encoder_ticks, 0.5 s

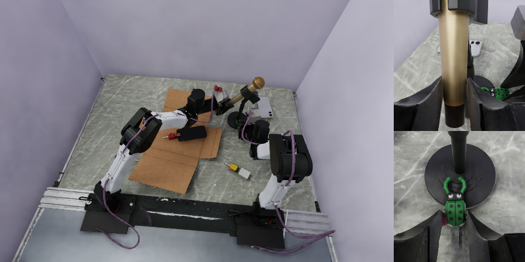R joints 4 103 31 45 -13 -5, 415 -244 38, 87 28 -41, 30 -95 -1, 30. L joints -41 137 96 39 27 10, 471 -172 158, 40 -92 1, -90 -39 -18, 28. Camera -173 -46 924, 53 2 -85, 8 -100 2
2090,3223,2405,2560,1900,1987,30,1583,3603,3137,2496,2360,2157,28

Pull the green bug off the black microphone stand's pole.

2080,3206,2387,2573,1884,1973,0,1583,3603,3137,2496,2356,2157,0
